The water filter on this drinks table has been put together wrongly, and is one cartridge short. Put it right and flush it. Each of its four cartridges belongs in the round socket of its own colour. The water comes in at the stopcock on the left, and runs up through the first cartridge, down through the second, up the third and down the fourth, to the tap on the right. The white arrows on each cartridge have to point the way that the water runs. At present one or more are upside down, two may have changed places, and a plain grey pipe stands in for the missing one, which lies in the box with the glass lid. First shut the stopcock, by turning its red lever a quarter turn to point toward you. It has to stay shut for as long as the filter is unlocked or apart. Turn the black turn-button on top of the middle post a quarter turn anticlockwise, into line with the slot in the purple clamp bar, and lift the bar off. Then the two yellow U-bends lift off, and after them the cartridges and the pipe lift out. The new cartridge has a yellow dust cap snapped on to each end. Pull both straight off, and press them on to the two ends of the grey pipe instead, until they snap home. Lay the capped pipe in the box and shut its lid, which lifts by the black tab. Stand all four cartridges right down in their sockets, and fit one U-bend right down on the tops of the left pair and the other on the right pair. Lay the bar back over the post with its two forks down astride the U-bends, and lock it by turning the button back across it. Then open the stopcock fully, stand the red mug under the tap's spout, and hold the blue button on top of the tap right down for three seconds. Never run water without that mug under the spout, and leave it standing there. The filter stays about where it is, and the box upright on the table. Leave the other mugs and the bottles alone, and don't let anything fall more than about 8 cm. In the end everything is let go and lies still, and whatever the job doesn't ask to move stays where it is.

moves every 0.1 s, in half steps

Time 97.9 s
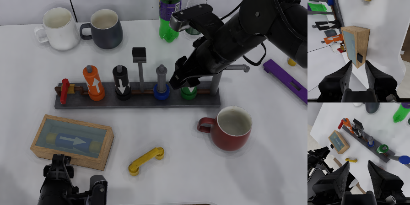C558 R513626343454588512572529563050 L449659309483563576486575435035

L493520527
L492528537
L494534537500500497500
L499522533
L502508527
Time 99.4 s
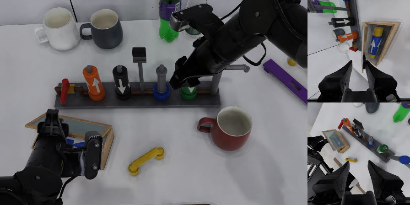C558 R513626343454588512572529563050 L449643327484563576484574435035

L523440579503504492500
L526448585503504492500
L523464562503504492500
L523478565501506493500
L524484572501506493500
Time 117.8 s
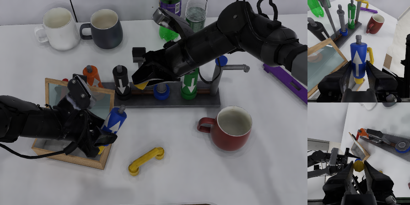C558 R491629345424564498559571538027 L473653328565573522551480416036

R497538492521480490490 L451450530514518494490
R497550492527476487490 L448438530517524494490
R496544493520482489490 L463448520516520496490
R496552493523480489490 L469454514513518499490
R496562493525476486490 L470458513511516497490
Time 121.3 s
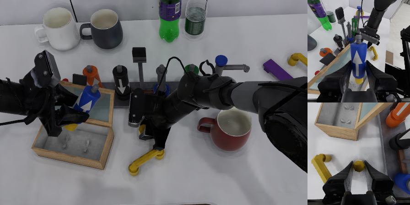C558 R491675338449586502503500600028 L462642335570568520538488408036

R500510497
R499504499
hold
hold
R499502499500500500516
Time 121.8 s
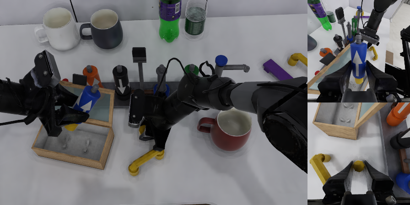C558 R491676338450586502503500600029 L462642335570568520538488408036

R499502499500500500516
R500502497500500500511
hold
hold
hold
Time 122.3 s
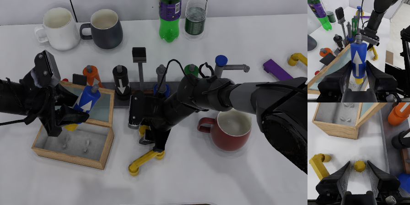C558 R491676338450586502503500600042 L462642335570568520538488408036

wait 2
R513474501
R527452501
R528438503499504501500
R524432501496506504500
R500432500489514514507
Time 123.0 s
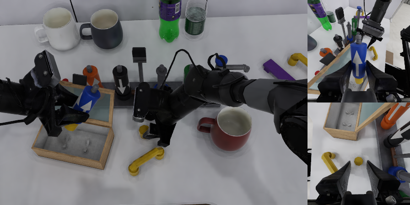C558 R494668338448585503505500600044 L462642335570568520538488408036

R482432499483520520507
R465426499477526526500
R456418502475528531500
R452410503475528534500
R451408502473526535500
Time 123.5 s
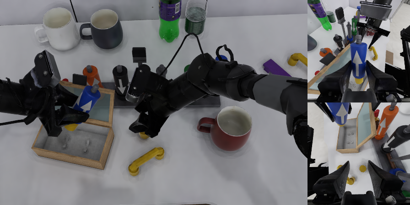C558 R487656337435576500521517596049 L462642335570568520538488408036

R452406503472526534500
R453406502470524535500
R455406500469522534500
R456406499469520534500
R460414500472516531500
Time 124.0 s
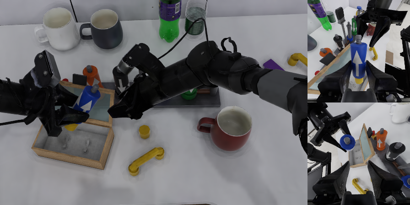C558 R478641338420560500531542585049 L462642335570568520538488408036

R465420499475514531500
R470436499480510526500
R476446499483508520500
R483460497490502513500
R489470497496500507500
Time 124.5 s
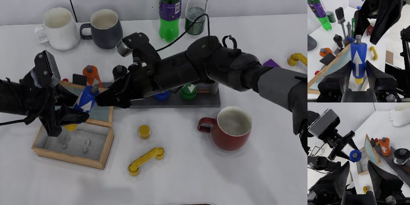C558 R473633339414550500532556576049 L462642335570568520538488408036

R493478496
R496482496
R497482497
R497482497
R497484497
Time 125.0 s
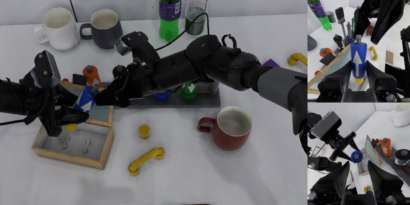C558 R472632338413549499531557576049 L462642335570568520538488408036

R499488499
R499492499
hold
hold
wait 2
R489506500
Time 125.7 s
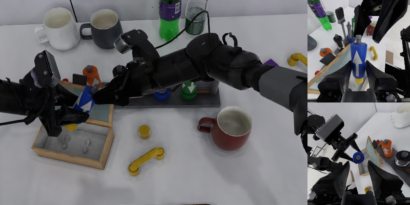C558 R472630338413549499531557577049 L462642335570568520538488408036

R476512501
R479514501
R479522504500502500500
R480528509
R479528510
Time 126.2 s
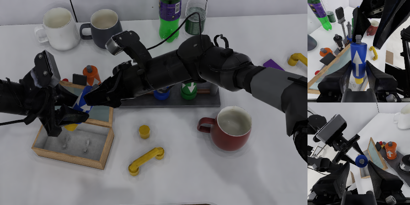C558 R468631338412547498529557577049 L461642335570568520538488408036

R483524509
R482524504
R483522506
R483524506
R482524504
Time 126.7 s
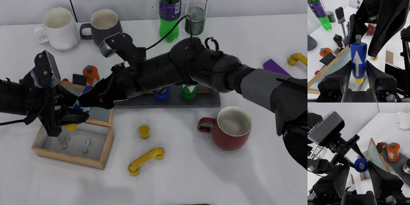C558 R465632338412547499529556577049 L461642335570568520538488408036

R487522504
R493518504
R497516506
R497516506
R497516506
R499516504500502500473
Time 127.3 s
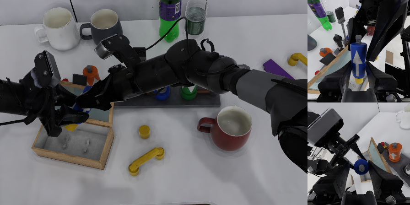C558 R463634338412548499530556577043 L461642335570568520538488408036

R500514506500502500473
R499508499500500500485
R499506496500498500487
R499504496500500500487
R499504496500500500487
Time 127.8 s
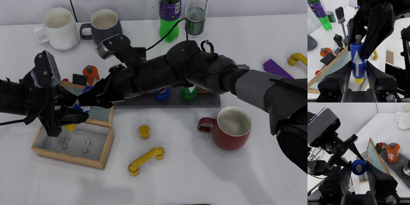C558 R463634339412547500530556577036 L461642335570569520538489408036

R500504497
R500504497
R500504497
hold
R500502497
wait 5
L501500499501500499515
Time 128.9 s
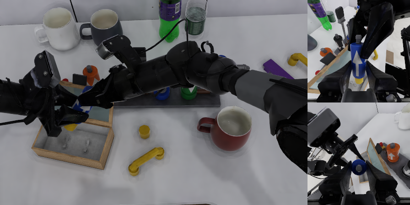C558 R463634339412547500530556577036 L461642335570569520538489408037

L501500499501500499515
L500500500500500500510
R504492510 L496506499
R506488514 L493508499
R504488513 L493508499
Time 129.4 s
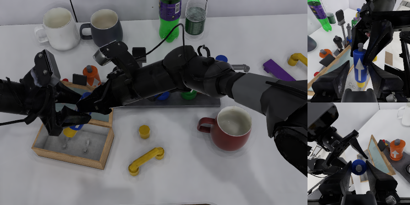C558 R463636336413548498530556577036 L462641335571567520538487408049

R503488511 L494506500
R503488508 L494506500
R501492504 L477486497
R500494500 L460468492
R499494499 L453458487497498500500
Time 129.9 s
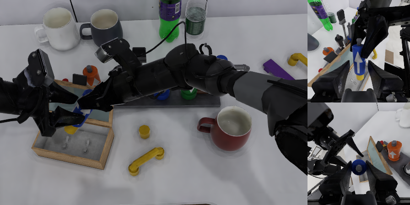C558 R463636338412548499530556577036 L458639334570569521538490408049

R499494499 L458456486494496497500
R499496499 L473468487486486492494
R499496499 L487480490477478489494
L496488493472470486500
L500492494467466485500
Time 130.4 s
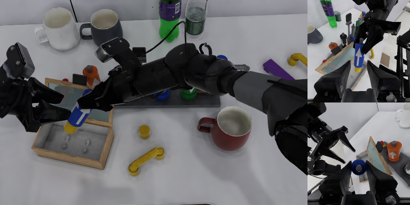C558 R463636338412548500530556577036 L454634333570568522548478415044

R504494499493504501490 L501492493465464482500
R508488500484508501490 L503492492463462480500
R514486500475514503490 L504492490463462480500
R518488499467518504490 L504492490465462479500
R521490496462520504490 L504492490466462480500
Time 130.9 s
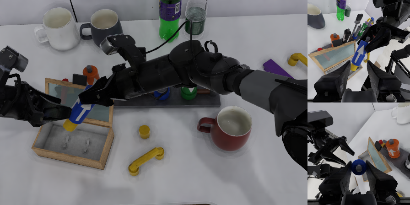C558 R465633338411546501535565567036 L454632331571566525563455437044

R523488494459522504490 L503492492466462480500
R523486494458522506490 L503492494466462480500
R523486494456522507490 L501494496465462479500
R523486494456522507490 L501494496465462479500
R523488494456524507490 L501494496466462480500
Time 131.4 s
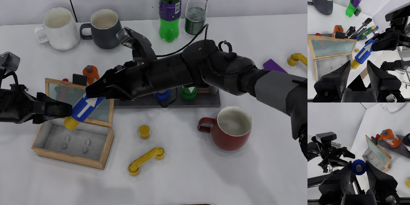C558 R469629338410544503541582541036 L455631330572564527569436466044

R523486494456524507490 L501492496466462480500
R521488493456522507490 L501492496466462480500
R521488496456522507490 L500494497466462480500
R523488494456522507490 L499494499466462480500
R520490494460518509490 L499494499466462480500
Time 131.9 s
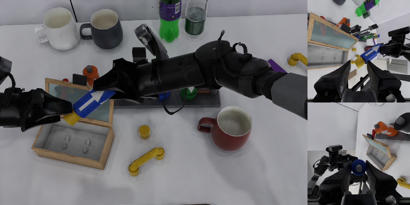C558 R473625337409541506541591510036 L455630328573562530565424499044

R517492494465516507490 L499494499467462479500
R511496494472512506490 L497494497466462477500
R511498494476510504490 L499494499466462477500
R507500496484506504490 L499494499466462477500
R504502496490504501490 L499494499467462479500
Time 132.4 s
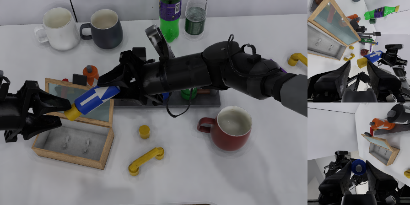C558 R475623337408539507539592493036 L455629327573559533551420532044

R501504496 L499494499467462479500
R501504496 L497494500467462479500
R501506496 L499494499467462476500
R501506496 L499496499467464476500
R503506497 L497496497467464476500
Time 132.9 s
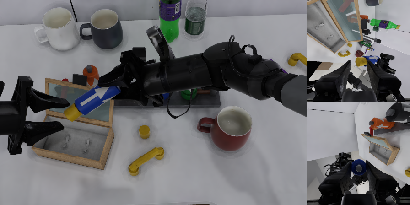C558 R476623336408539507539592491036 L456628325573557538529425559044

L496494499467462476500
L497494500467462476500
L497494500467462476500
L497496500469464475500
L497496497469464475500
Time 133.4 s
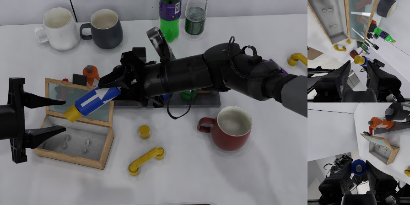C558 R476624336408539507538592491036 L456626324572555543502437578044

L497496497469464475500
L496494499469462475500
L496494499469462475500
L496496499469462475500
L496496499469464475500
